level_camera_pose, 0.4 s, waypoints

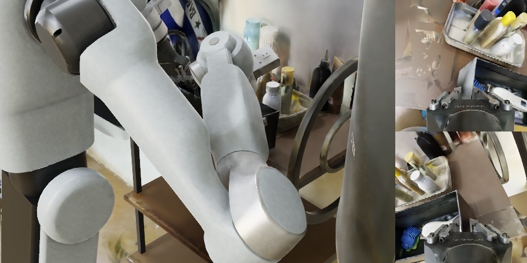R 131 632 1051, 29 80 52, 45 36 -82, 20. L -7 632 1214, 50 86 11, 73 -35 -59, 21. Camera 1056, 0 52 86, 100 0 0
R533658513529580552545536418020 L498658553550586511573465441021

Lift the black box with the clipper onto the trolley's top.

R534659517532579553544537418000 L500658558552585513573465441000
